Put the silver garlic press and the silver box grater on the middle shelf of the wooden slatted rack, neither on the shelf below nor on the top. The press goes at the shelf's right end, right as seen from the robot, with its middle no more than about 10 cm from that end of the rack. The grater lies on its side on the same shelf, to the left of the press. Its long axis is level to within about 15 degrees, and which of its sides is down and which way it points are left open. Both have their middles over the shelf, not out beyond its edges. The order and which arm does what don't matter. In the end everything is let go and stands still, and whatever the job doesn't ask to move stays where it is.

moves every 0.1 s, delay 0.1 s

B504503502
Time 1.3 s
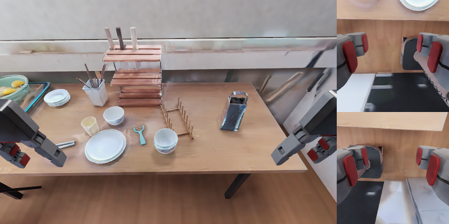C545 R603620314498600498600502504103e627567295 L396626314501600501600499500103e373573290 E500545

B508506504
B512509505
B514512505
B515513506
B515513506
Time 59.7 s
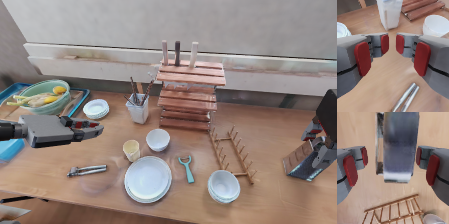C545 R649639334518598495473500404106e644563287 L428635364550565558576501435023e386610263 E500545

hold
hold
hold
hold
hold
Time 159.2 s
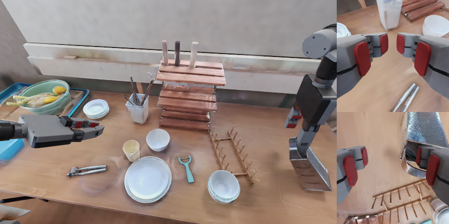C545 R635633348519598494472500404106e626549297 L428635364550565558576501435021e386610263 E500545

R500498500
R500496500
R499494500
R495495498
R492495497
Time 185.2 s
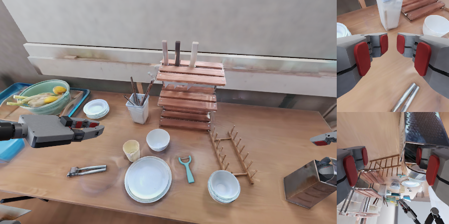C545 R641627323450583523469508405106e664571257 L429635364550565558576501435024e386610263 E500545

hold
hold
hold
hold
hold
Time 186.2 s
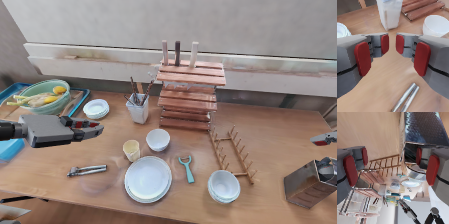C545 R641627323450583523469508405106e664571257 L429635364550565558576501435023e386610263 E500545

hold
hold
hold
hold
hold
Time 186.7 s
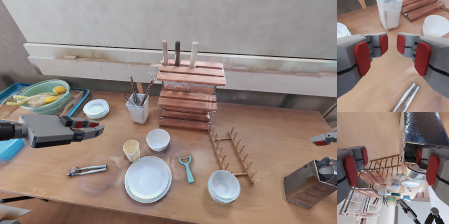C545 R641627323450583523469508405106e664571257 L428635364550565558576501435024e386610263 E500545

hold
hold
hold
hold
hold
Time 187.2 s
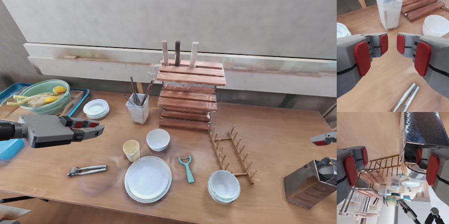C545 R641627323450583523469508405106e664571257 L428635364550565558576501435022e386610263 E500545

hold
hold
hold
hold
hold
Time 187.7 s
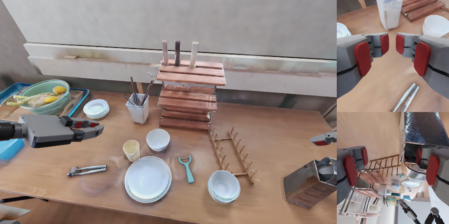C545 R641627323450583523469508405106e664571257 L428635364550565558576501435023e386610263 E500545

hold
hold
hold
hold
hold
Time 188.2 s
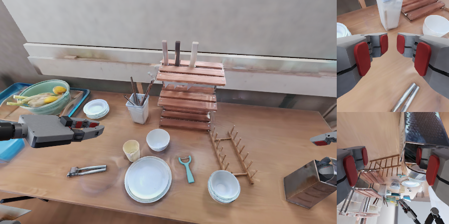C545 R641627323450583523469508405106e664571257 L428635364550565558576501435024e386610263 E500545

hold
hold
hold
hold
hold
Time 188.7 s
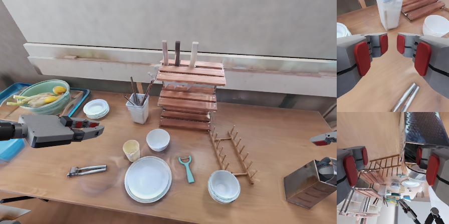C545 R641627323450583523469508405106e664571257 L428635364550565558576501435023e386610263 E500545

hold
hold
hold
hold
hold
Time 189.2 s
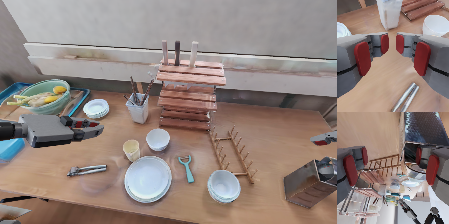C545 R641627323450583523469508405106e664571257 L428635364550565558576501435022e386610263 E500545

hold
hold
hold
hold
hold
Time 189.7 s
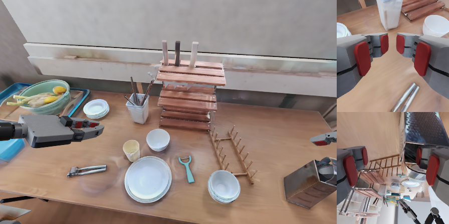C545 R641627323450583523469508405106e664571257 L428635364550565558576501435024e386610263 E500545

hold
hold
hold
hold
hold
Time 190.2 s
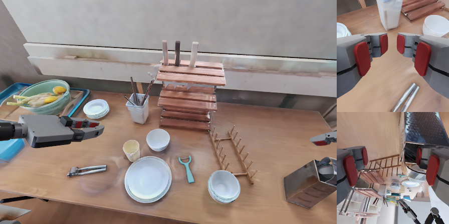C545 R641627323450583523469508405106e664571257 L428635364550565558576501435024e386610263 E500545

hold
hold
hold
hold
hold
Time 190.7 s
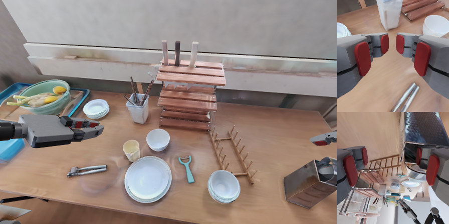C545 R641627323450583523469508405106e664571257 L428635364550565558576501435022e386610263 E500545

hold
hold
hold
hold
hold
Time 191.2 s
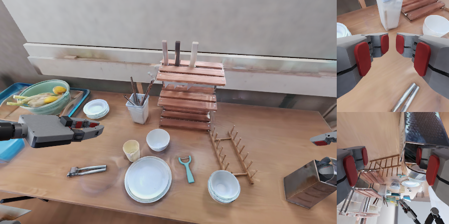C545 R641627323450583523469508405106e664571257 L428635364550565558576501435024e386610263 E500545

hold
R500500500500500502500
R499500500501500503500
R499499500502500504500
R499499501502500506500
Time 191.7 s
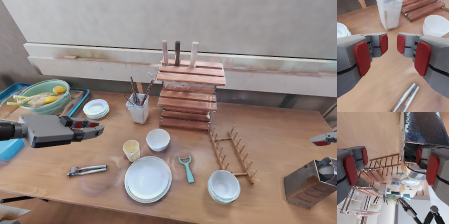C545 R641627323447581524469508405106e664571257 L428635364550565558576501435024e386610263 E500545

R499499501502500506500
R499498501503500506500
R499498500503500506500
R499499500502500506500
R501497500501501504500
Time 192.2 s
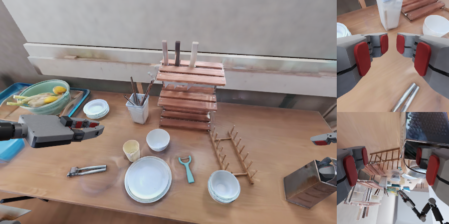C545 R640627322439574527469508405106e664571256 L428635364550565558576501435022e386610263 E500545

R503495499501501503500
R504494498
R505494498
R506494498
R506493498
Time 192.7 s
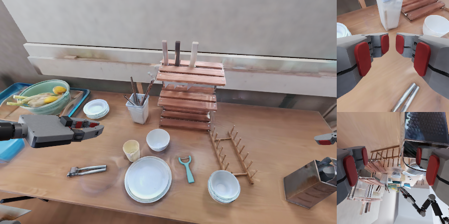C545 R642624322437572528468509406106e665568256 L428635364550565558576501435022e386610263 E500545

R505493498
R505493498
R506493497
R507493497
R508493497
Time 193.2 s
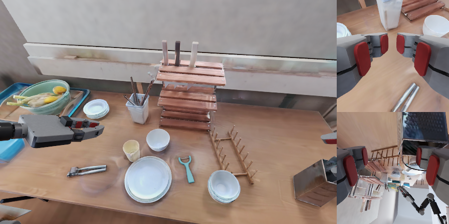C545 R646620320437572528468509406106e666562256 L428635364550565558576501435024e386610263 E500545

R508493497
R508493497
R508492497
R508492497
R508492497
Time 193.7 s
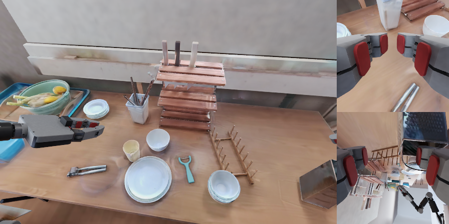C545 R650617318437573528468509406106e666553257 L428635364550565558576501435024e386610263 E500545

R508492497
R507493497
R505494498
R505495499
R502496499
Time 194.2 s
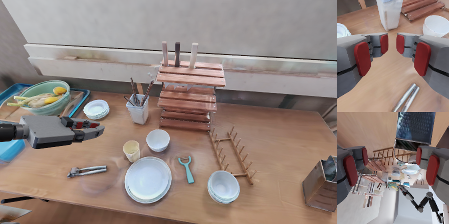C545 R652622317438573529467509406106e664552259 L427643364550564558576501435022e384617261 E500545

R500498499
Re500502500 L500504500e500505499
Re500506499 L500507501e500510500
Re500506499 L500506500e500510500
Re500506499 L500505500e499509501
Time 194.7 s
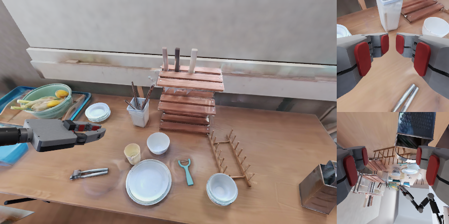C545 R650622320437573528468509406106e662548263 L425642366549564558576501435024e384614261 E500545

Re500506499 L500503500e499508502
Re500506499 L500502500e499508503
Re500506499 Le498508503
Re500506499 Le498508503
Re500506499 Le498507503
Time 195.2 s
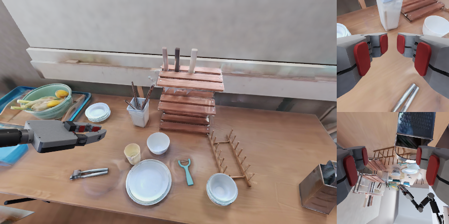C545 R650622320437572528468509406106e662548263 L425643366549564558576501435024e384614260 E500545

Re500506499 Le498507504
Re500506499 Le498507504
Re500506499 Le498507504
Re500506499 Le498507504
Re500506499 Le498507504
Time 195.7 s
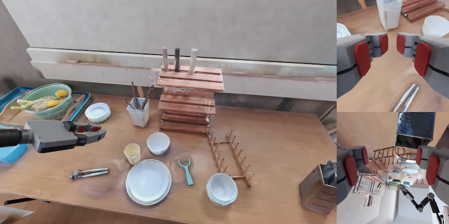C545 R650622320437572528468509406106e662548263 L425643366549564558576501435022e384614260 E500545

Re500506499 Le498507504
Re500506499 Le498507504
Re500506499 Le498507504
Re500506499 Le498507504
Re500506499 Le498507504
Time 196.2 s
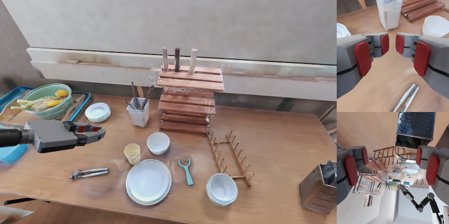C545 R650622320437572528468509406106e662548263 L425643366549564558576501435024e384614260 E500545

Re500506499 Le498507504
Re500506499 Le498507504
Re500506499 Le497507504
Re500506499 Le497507503
Re500506499 Le498507504
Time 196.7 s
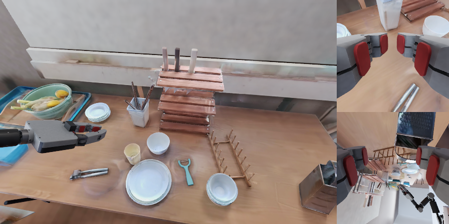C545 R650622320437572528468509406106e662548263 L425643366549564559576501435024e384614260 E500545

Re500506499 Le498507504
Re500506499 Le498507504
Re500506499 Le498507504
Re500506499 Le498507504
Re500506499 Le498507504
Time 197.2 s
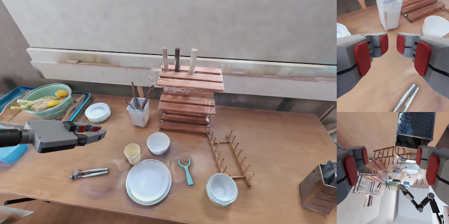C545 R650622320437572528468509406106e662548263 L425643366549564559576501435022e384614260 E500545

Re500506499 Le498507504
Re500506499 Le498507504
Re500506499 Le498507504
Re500506499 Le498507504
Re500506499 Le497507503
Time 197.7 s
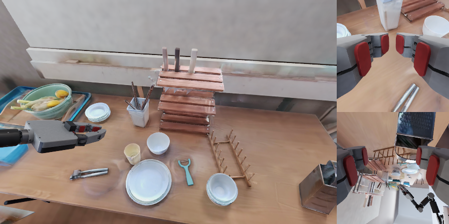C545 R650622320437572528468509406106e662548263 L425643366549564559576501435023e384614260 E500545

Re500506499 Le497507503
Re500506499 Le498507504
Re500506499 Le498507504
Re500506499 Le498507504
Re500506499 Le498507504
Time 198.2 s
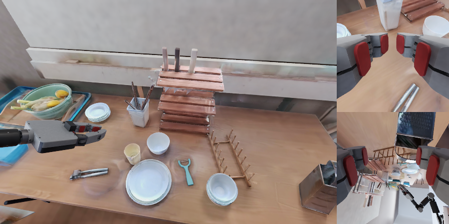C545 R650622320437572528468509406106e662548263 L425643366549564559576501435024e384614260 E500545

Re500506499 Le498507504
Re500506499 Le498507504
Re500506499 Le498507504
Re500506499 Le498507504
Re500506499 Le498507504
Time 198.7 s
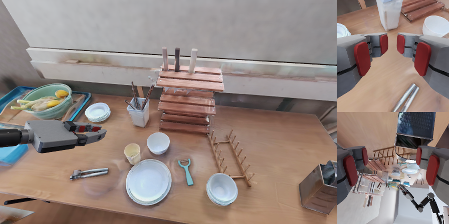C545 R650622320437572528468509406106e662548263 L425643366549564559576501435023e384614260 E500545

Re500506499 Le498507504
Re500506499 Le498507504
Re500506499 Le498507504
Re500506499 Le498507503
Re500506499 Le497507504
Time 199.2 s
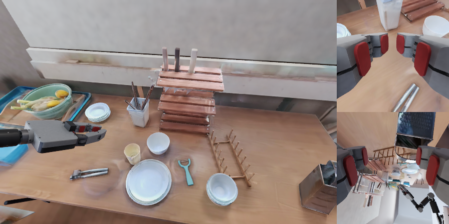C545 R650622320437572528468509406106e662548263 L425643366549564559576501435022e384614260 E500545

Re500506499 Le498507504
Re500506499 Le498507504
Re500506499 Le498507504
Re500506499 Le498507504
Re500506499 Le497507503
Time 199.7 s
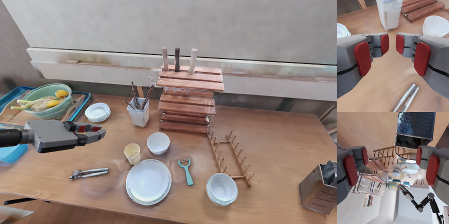C545 R650622320437572528468509406106e662548263 L425643366549564559576501435024e384614260 E500545

Re500506499 Le498507504
Re500506499 Le498507504
Re500506499 Le498507504
Re500506499 Le498507504
Re500506499 Le498507504
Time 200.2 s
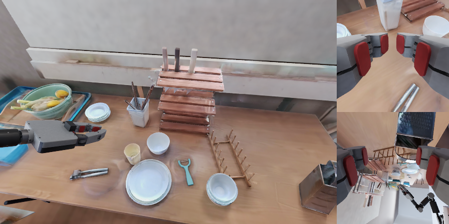C545 R650622320437572528468509406106e662548263 L425643366549564559576501435024e384614260 E500545

Re500506499 Le498507504
Re500506499 Le498507504
Re500506499 Le498507504
Re500506499 Le498507504
Re500506499 Le497507504
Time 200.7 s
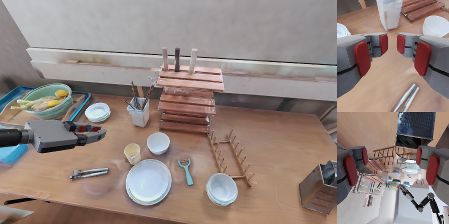C545 R650622320437572528468509406106e662548263 L425643366549564559576501435024e384614260 E500545

Re500506499 Le497507503
Re500506499 Le498507504
Re500506499 Le498507504
Re500506499 Le498507504
Re500506499 Le498507504
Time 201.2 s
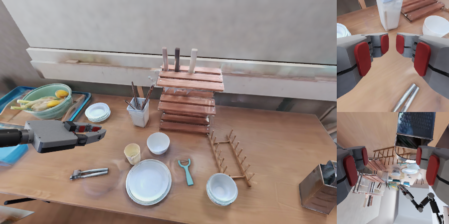C545 R650622320437572528468509406106e662548263 L425643366549564559576501435022e384614260 E500545

Re500506499 Le498507504
Re500506499 Le498507504
Re500506499 Le498507504
Re500506499 Le498507504
Re500506499 Le498507504
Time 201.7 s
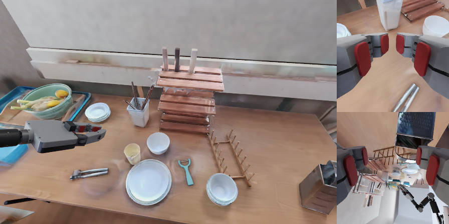C545 R650622320437572528468509406106e662548263 L425643366549564559576501435025e384614260 E500545

Re500506499 Le498507504
Re500506499 Le498507504
Re500506499 Le497507504
Re500506499 Le497507503
Re500506499 Le498507504
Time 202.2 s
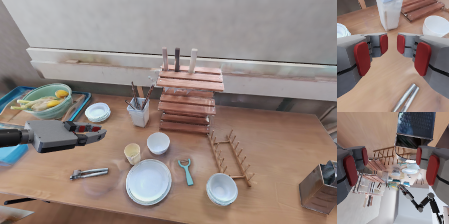C545 R650622320437572528468509406106e662548263 L425643366549564559576501435024e384614260 E500545

Re500506499 Le498507504
Re500506499 Le498507504
Re500506499 Le498507504
Re500506499 Le498507504
Re500506499 Le498507504
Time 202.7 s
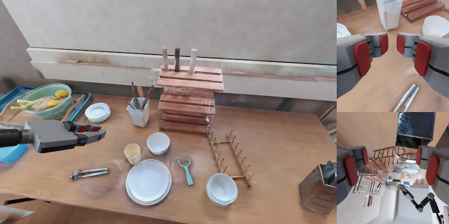C545 R650622320437572528468509406106e662548263 L425643366549564559576501435022e384614260 E500545

Re500506499 Le498507504
Re500506499 Le498507504
Re500506499 Le498507504
Re500506499 Le498507504
Re500506499 Le497507504
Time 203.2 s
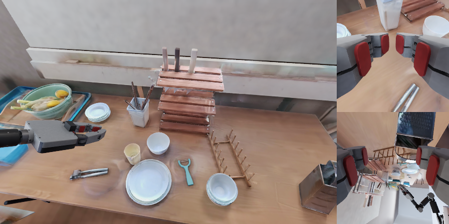C545 R650622320437572528468509406106e662548263 L425643366549564559576501435024e384614260 E500545

Re500506499 Le497507503
Re500506499 Le498507504
Re500506499 Le498507504
Re500506499 Le498507504
Re500506499 Le498507504
